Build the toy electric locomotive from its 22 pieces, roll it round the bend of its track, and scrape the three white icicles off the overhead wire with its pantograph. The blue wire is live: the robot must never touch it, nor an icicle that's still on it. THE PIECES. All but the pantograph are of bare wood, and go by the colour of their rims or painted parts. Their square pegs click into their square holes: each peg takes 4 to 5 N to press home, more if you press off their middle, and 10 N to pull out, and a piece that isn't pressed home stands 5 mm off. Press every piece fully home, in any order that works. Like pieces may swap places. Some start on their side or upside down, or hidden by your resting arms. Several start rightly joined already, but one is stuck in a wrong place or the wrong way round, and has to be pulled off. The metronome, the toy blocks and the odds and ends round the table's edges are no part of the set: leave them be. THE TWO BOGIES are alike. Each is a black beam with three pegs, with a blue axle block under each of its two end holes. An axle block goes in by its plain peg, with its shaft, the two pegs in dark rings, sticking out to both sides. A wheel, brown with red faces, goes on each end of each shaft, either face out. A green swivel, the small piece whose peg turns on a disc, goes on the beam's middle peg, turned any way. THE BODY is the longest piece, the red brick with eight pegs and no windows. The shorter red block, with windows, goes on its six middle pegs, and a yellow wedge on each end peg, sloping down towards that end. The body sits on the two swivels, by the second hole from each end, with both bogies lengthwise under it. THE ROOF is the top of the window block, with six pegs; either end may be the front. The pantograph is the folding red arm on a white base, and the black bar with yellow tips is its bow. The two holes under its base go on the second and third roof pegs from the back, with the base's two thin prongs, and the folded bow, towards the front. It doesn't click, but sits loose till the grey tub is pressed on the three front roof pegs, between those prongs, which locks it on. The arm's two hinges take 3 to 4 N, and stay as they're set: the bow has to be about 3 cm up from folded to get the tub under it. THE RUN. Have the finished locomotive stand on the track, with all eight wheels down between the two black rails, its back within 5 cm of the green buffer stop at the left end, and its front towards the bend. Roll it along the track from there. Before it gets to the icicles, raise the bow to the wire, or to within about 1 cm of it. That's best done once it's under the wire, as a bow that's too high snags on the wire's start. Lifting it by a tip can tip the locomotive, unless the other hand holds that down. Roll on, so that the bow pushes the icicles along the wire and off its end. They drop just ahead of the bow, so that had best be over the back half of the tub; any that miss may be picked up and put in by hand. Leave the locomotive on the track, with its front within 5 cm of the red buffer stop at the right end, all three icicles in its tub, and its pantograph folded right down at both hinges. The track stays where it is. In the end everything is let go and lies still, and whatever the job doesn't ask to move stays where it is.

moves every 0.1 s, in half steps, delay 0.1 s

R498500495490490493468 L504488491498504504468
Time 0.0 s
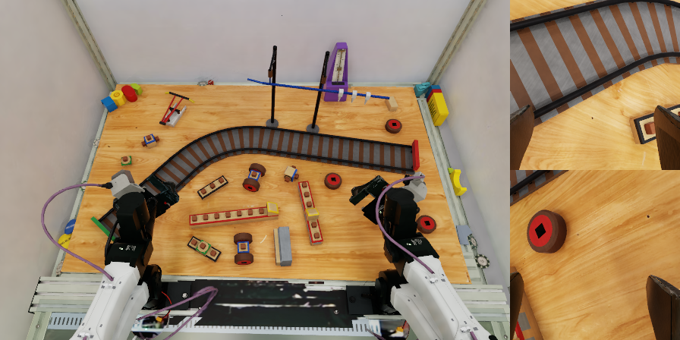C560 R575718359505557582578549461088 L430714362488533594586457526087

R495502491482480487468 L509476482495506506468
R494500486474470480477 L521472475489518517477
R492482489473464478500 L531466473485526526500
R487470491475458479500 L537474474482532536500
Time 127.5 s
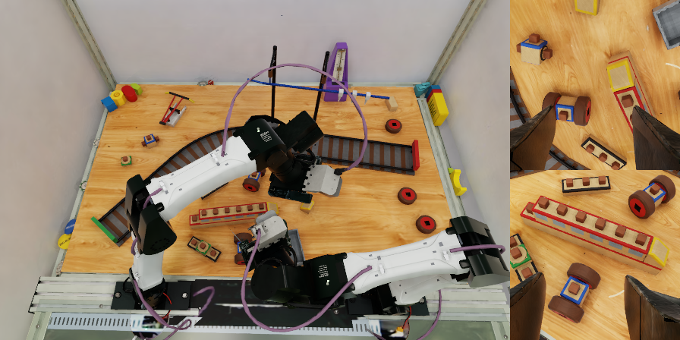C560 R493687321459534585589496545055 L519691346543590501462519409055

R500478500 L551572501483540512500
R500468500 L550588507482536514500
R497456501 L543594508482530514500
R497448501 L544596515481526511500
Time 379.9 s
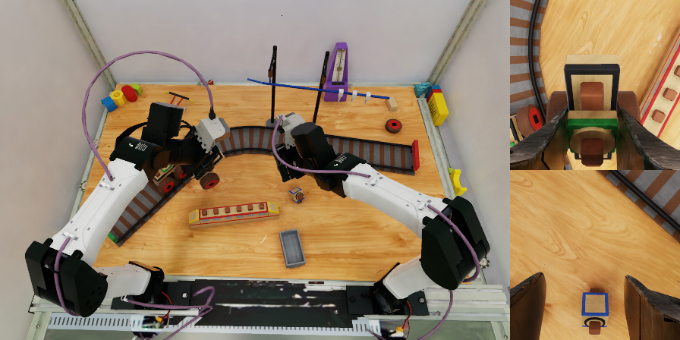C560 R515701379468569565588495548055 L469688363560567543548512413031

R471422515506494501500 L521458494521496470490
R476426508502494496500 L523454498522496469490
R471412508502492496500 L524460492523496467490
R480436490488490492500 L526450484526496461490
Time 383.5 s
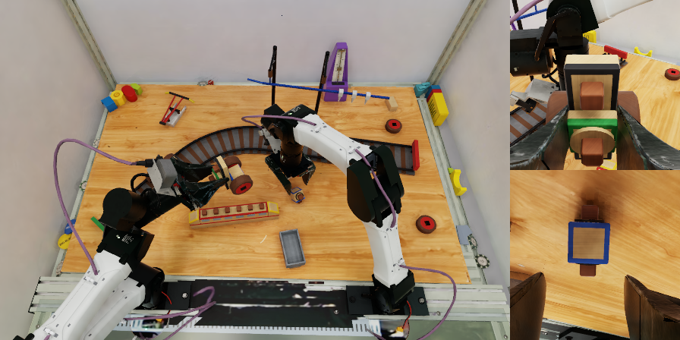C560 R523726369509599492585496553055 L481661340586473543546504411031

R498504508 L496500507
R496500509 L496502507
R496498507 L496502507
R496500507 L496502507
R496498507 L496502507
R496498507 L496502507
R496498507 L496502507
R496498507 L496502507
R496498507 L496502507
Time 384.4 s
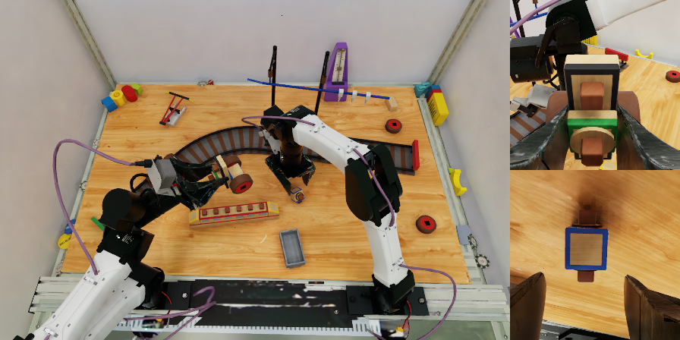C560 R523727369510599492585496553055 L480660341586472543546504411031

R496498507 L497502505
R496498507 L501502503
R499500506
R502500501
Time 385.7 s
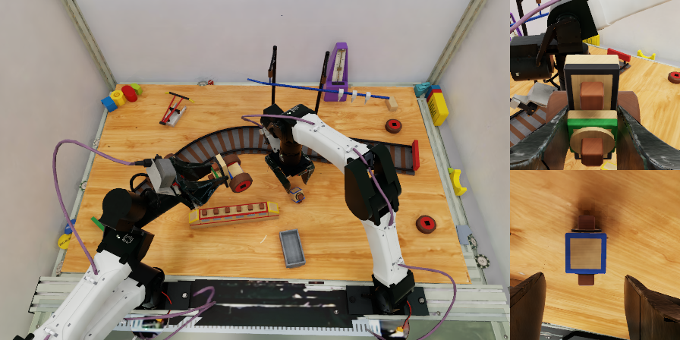C560 R522727370509599493586496551055 L480660341585472544547504412031

R503538495
R503536495
R502534496
R502534496
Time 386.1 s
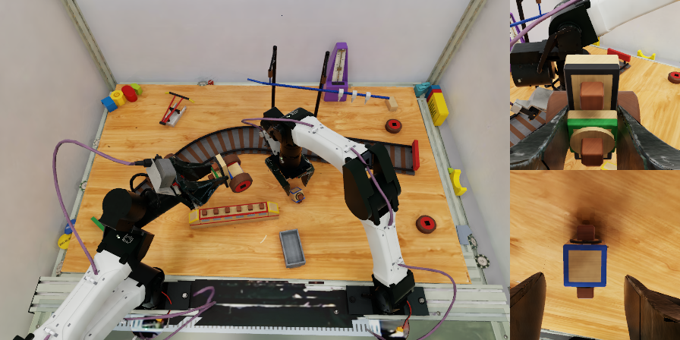C560 R523730370509599493586496551055 L480660341585472544547504412031

R503536495
R503536495
R503536495
R503530495
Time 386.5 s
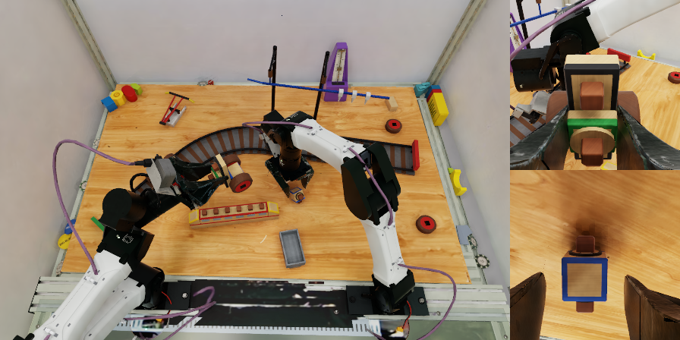C560 R523733370509599493586496551055 L480660341585472544547504412031

R503524495
R503520495
R504516493
R504516493
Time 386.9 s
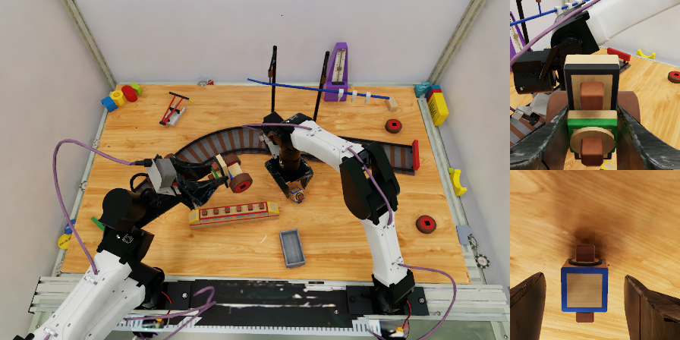C560 R522735370509599493586496551055 L480660341585472544547504412031

R505516494
R504516491
R504516491
R504516491
R504516491
R504516491
R504512493
R502508496
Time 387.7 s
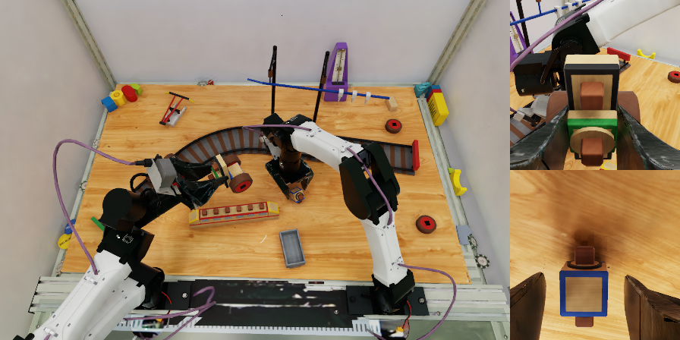C560 R523736370510599492586496551055 L480660341585473544547504412031

hold
hold
hold
R501500498500500500463
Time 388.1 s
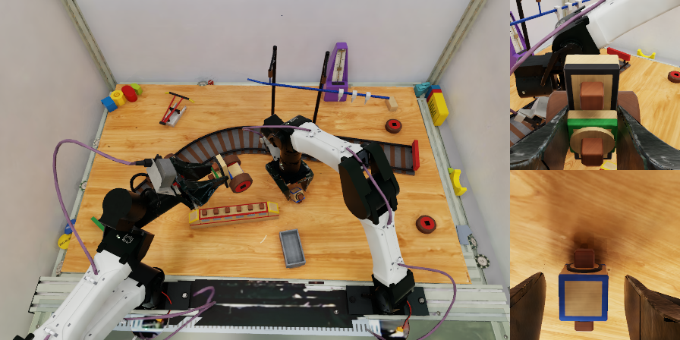C560 R523737370510599492586496551055 L480660341585473544547504412031

R501500498500500500463
R500500500500500500473
R500498500500500500489
R500498500500500500489
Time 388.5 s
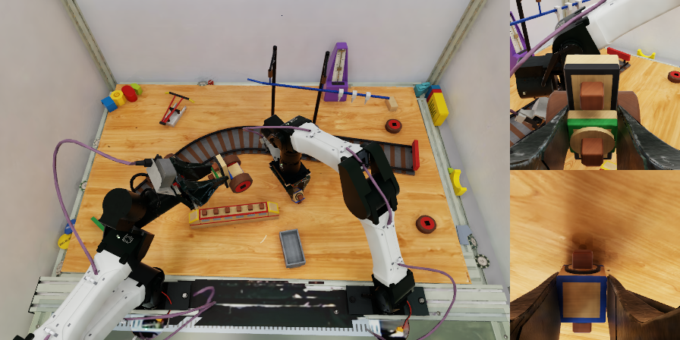C560 R523737369510599492586495551031 L480660341585473544547504412031

R500498500500500500489
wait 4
R500482500
R500468500
R512456479
R524444465
R537424438506506510490
R548402417509510518490
R533388423514520531490
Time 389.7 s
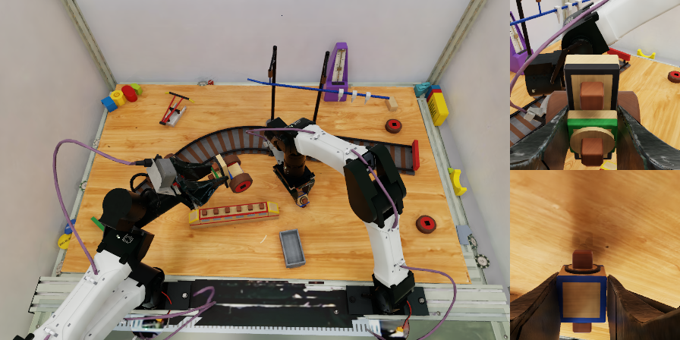C560 R528734363511599490586495550031 L480660341585473544547504412031

R513386442518526545490
R491398460516528550490
R477412466511528554490
R465418476508526555490
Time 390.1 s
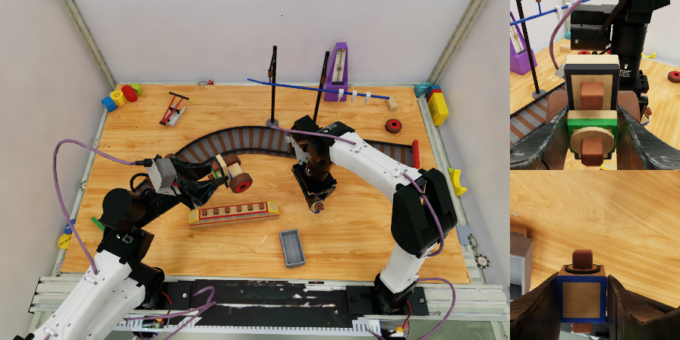C560 R534717354496600498592505539031 L480660341585473544547504412031

R459420480507526559490
R456416485506524561490
R453412486507522563490
R451408487506518565490
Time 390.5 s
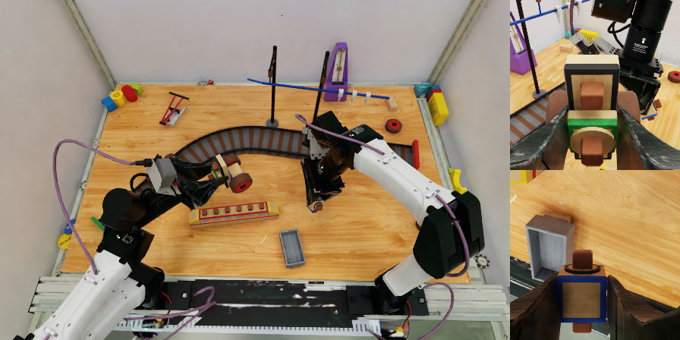C560 R532708351474597503593524526031 L480660341585473544547504412031

R449406486505514567490
R449402486502512568490
R449398486502508568490
R448394483501504570490
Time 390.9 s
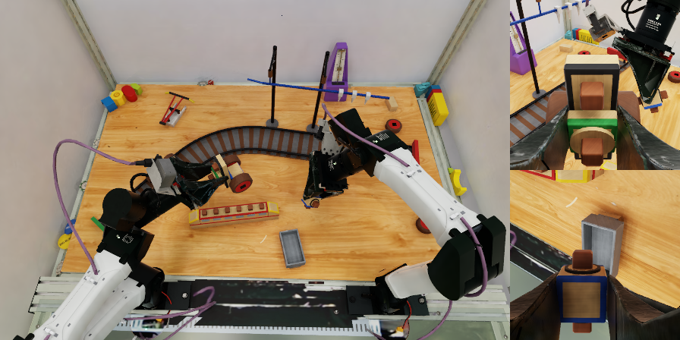C560 R528697349451587508587547516031 L480660341585473544547504412031

R448390483503502571490
R449386482500498572490
R450382480500494572490
R448376479500488572490
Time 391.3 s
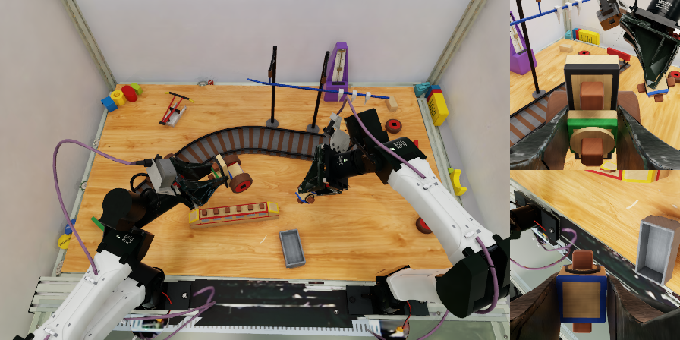C560 R523686348431571510572569509031 L480660341585473544547504412031

R449374477500484572490
R440370482501478570490
R433368487503476571490
R420384499506474561490
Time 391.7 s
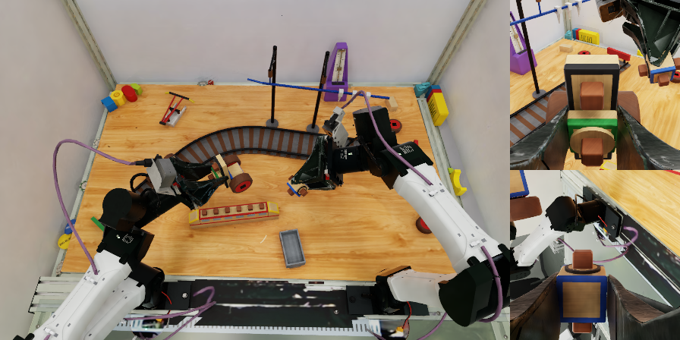C560 R517673347414550508551586506031 L480660341585473544547504412031

R411406510507474550490
R408424515507474541490
R434440512507480530490
R446440516513486524490
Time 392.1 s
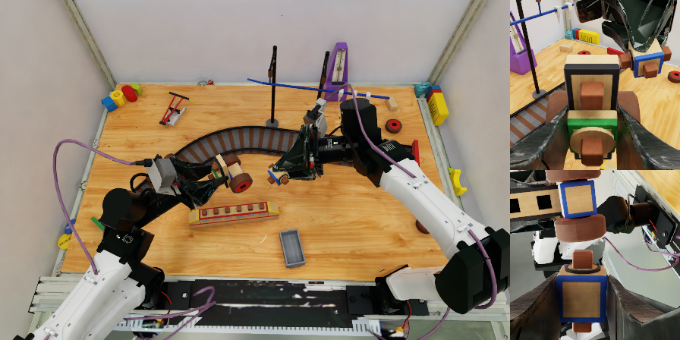C560 R504667350406534500534594504031 L480660341585473544547504412031

R454438513518488522490
R449442513520488519490
R452450512519490516490
R464452509518492513490
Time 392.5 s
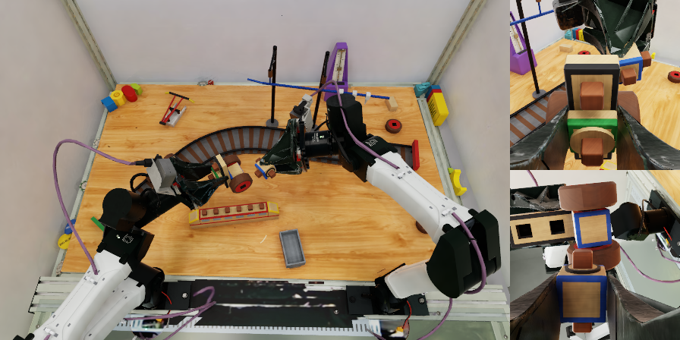C560 R498666354404529497529596504031 L480660341585473544547504412031

R471446506520494514490
R472444502520496514490
R471444499519496512490
R471446499519496512490
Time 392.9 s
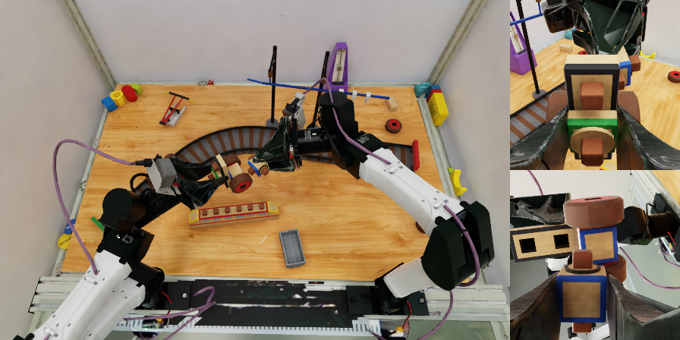C560 R494666355404528496528596504031 L480660341585473544547504412031

R471446499519496512490
R474450498517496511490
R477452497517496511490
R483454498517496511490
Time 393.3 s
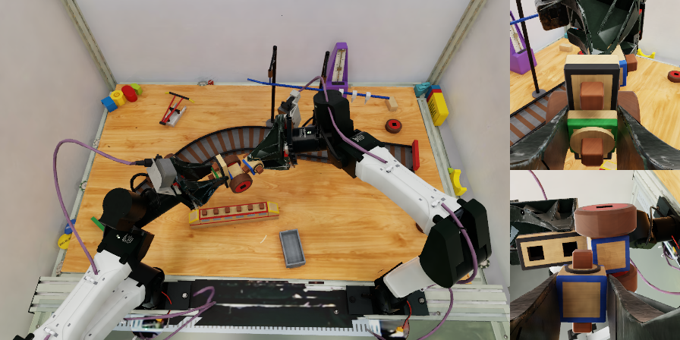C560 R491664355404528496528596505031 L480660341585473544547504412031

R486456497515496510490
R488458496515494510490
R488458496517494511490
R491458496517494511490
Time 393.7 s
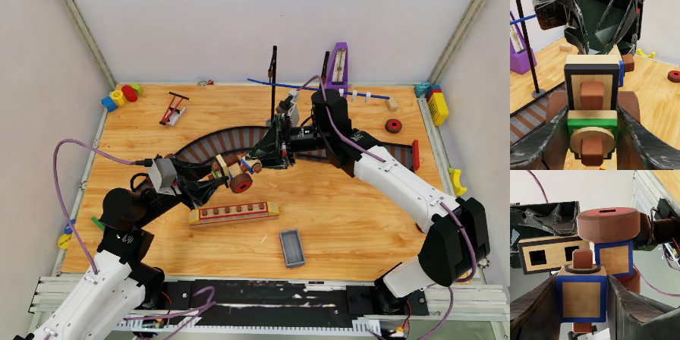C560 R491664356404528497528596505031 L480660341585473544547504412031

R492456494517494511490
R492456494517494511490
R492456494517494511490
R492456494517494511490
R492456494517494511490
R492460494515494510490
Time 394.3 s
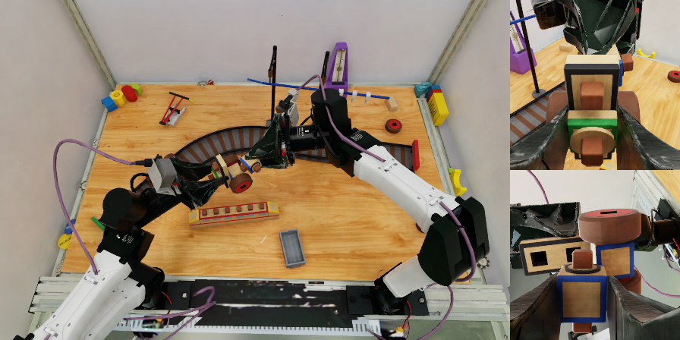C560 R490663356404528497527596506031 L480660341585473544547504412031

R495472493512496508490
R496486494506496505490
R501494494
R501496494
